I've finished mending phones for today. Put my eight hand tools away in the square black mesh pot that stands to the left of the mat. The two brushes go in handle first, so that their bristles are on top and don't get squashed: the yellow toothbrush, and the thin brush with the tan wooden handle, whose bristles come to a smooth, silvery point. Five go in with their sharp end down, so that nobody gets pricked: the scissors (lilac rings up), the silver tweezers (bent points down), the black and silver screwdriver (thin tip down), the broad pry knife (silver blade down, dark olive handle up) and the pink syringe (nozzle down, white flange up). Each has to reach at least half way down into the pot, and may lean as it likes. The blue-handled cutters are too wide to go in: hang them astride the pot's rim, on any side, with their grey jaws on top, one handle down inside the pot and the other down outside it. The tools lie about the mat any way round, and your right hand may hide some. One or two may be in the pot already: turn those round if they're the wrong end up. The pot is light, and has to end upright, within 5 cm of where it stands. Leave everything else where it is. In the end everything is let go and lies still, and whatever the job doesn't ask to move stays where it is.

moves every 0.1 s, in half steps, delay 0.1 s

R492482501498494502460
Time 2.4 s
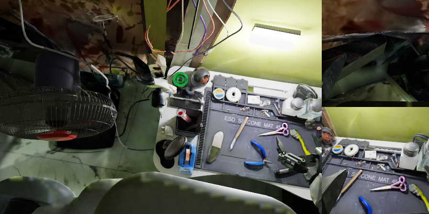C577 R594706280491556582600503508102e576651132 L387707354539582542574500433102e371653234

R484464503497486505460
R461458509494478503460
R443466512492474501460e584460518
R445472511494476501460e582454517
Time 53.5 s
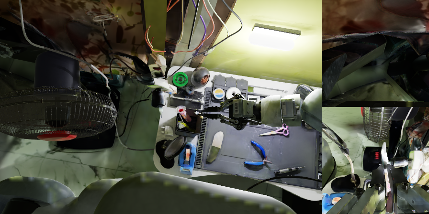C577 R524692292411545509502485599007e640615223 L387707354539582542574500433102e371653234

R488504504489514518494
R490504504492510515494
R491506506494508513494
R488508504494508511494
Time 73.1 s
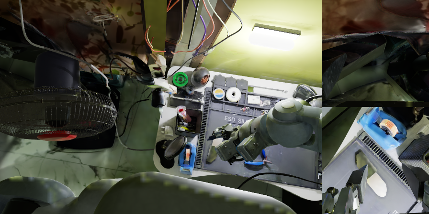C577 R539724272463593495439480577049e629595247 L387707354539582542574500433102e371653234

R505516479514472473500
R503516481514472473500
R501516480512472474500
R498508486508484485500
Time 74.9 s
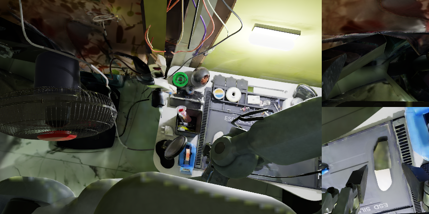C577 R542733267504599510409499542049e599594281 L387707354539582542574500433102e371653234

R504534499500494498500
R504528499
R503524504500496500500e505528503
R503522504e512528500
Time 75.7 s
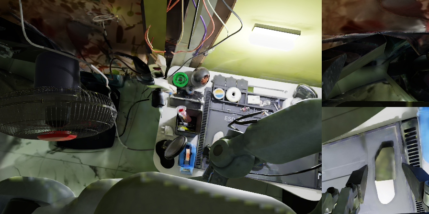C577 R543742267504599510408500538049e599602283 L387707354539582542574500433102e371653234

R500514502e510524498
R500512502e513522496
R500508500
R498504502500500500460
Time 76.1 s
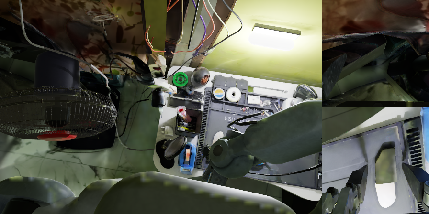C577 R543744267504599510408500538049e600605283 L387707354539582542574500433102e371653234

R500502502500500500460
R500500502500500500461
R500500502500500500471e508508497
R500500502500500500471e508508497
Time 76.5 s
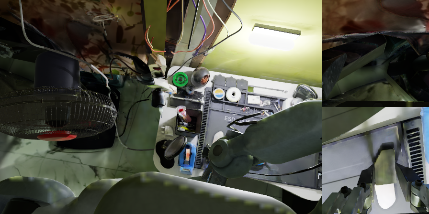C577 R543745267504599510408500538030e600606283 L387707354539582542574500433102e371653234

R498500500500500500471
hold
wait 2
R500480502498502502490
R500460502499504504490
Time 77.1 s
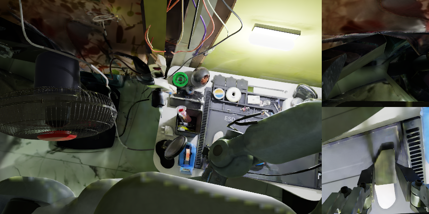C577 R543744267503599509408500538030e602605281 L387707354539582542574500433102e371653234

R499442506492512515490
R494434503486520525490
R495432517489526528490
R491434518489524528490
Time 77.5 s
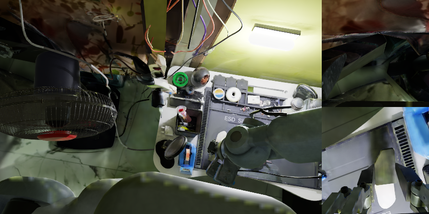C577 R543733267492600502413492548030e615597269 L387707354539582542574500433102e371653234

R493436521487524529490
R494438527487524529490e564496396
R495444531487524529490e553506406
R493446530487524529490
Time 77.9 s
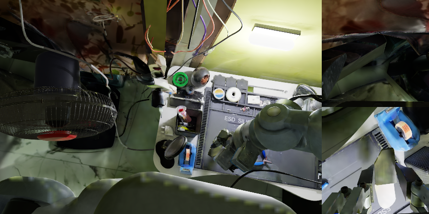C577 R540721270471596494425481563030e629594248 L387707354539582542574500433102e371653234

R493448534488526526490
R493450534488526526490
R491452532486524527490
R491456534486524527490
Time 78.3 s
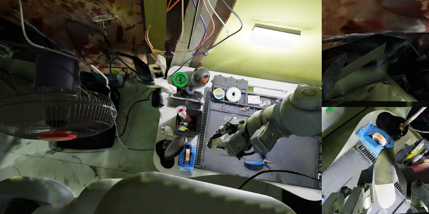C577 R538710274451587490441476577030e635597235 L387707354539582542574500433102e371653234

R492460536487524529490
R491462534487524529490
R491468530484524527490
R489472528484524527490
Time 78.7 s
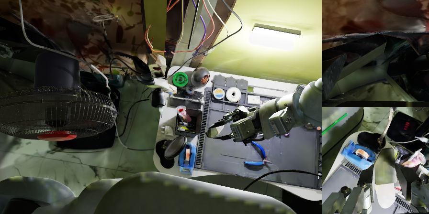C577 R535702280433574491461474588030e637600230 L387707354539582542574500433102e371653234

R488480526484524527490
R488482524484524527490
R489486520484524527490
R491490518485526529490
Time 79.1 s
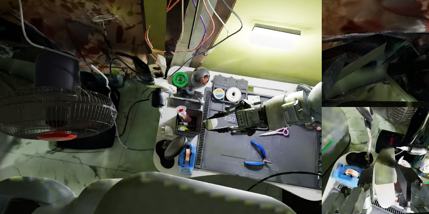C577 R531697285419558496481479596030e638604228 L387707354539582542574500433102e371653234

R490494516485526529490
R488498514484524527490
R493500507490514516490
R494502503490512514490
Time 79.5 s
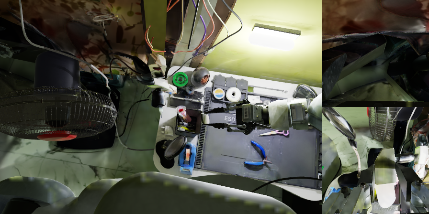C577 R529695288409542505500488599030e639608227 L387707354539582542574500433102e371653234

R489498508491514518490
R491502506491514518490
R490504504490512514490e503526495
R488506504492510512490e503526495
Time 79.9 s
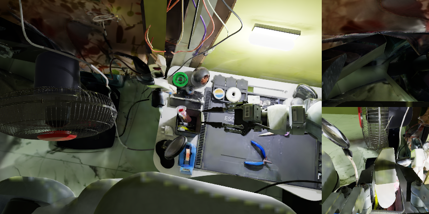C577 R527695289406532511510494599030e639612227 L387707354539582542574500433102e371653234

R489504506494510511490
R492502503495508509490
R496502501497504505490
hold
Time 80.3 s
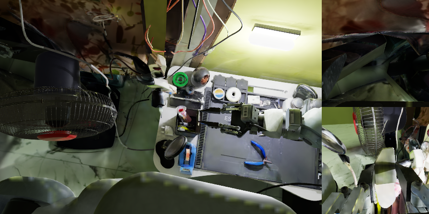C577 R525695290405526515516499599030e640615227 L387707354539582542574500433102e371653234

hold
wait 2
R496516501500500498490
R496532501499500496490
R493550497499500492490
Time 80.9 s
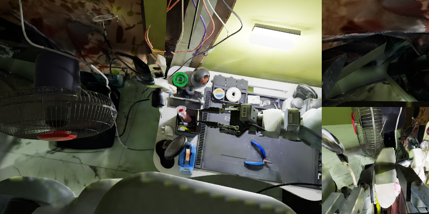C577 R524697290405526516516500599030e639616229 L387707354539582542574500433102e371653234

R494560499498500490490
R493562497498498490490
R496558499499500492490
R498542498499500494490
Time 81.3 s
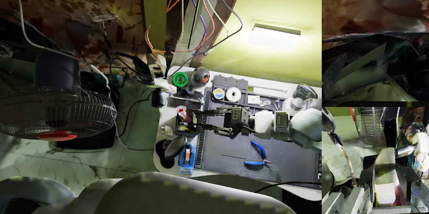C577 R523708291407532516516499599030e638618235 L387707354539582542574500433102e371653234

R497532496499500494490
R498528500
R498528498497500496490
R500524498
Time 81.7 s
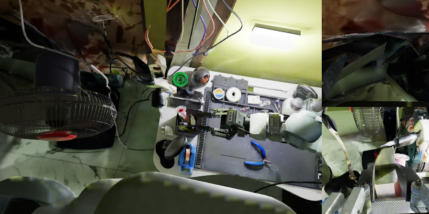C577 R522714291408535516517499599030e636620239 L387707354539582542574500433102e371653234

R500514498
R500512498500498498490
R500512498501498496490
R500514498
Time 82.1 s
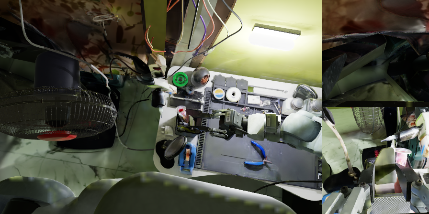C577 R522717291408536515516499599030e636621241 L387707354539582542574500433102e371653234

R500514498e493496517
R497516496e491496520
R502510500500500498514
R502504502500500498509
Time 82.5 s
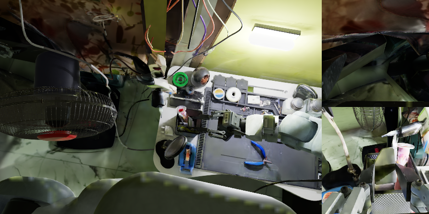C577 R522720290408537515516499599030e635621243 L387707354539582542574500433102e371653234

R502500500500500498507
hold
hold
hold
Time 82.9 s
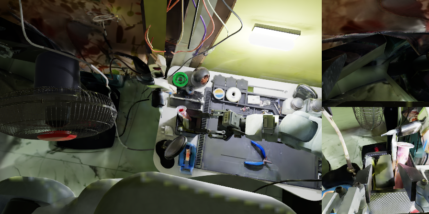C577 R522720290409538515516499599037e635621243 L387707354539582542574500433102e371653234

hold
R510492498
R520484497
R528468497
R532458495
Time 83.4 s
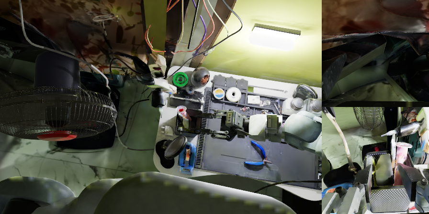C577 R524718290409538515516499599037e636619240 L387707354539582542574500433102e371653234

R548464496501498492514
R564476497501496482514
R555482501503496483510
R555490501504496485500
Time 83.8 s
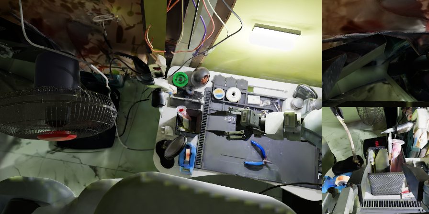C577 R535712289412545514514498599049e639613229 L387707354539582542574500433102e371653234

R564502497501496484500
R576506504501498482500
R551504504502498488500
R551506504502498488500e503502469
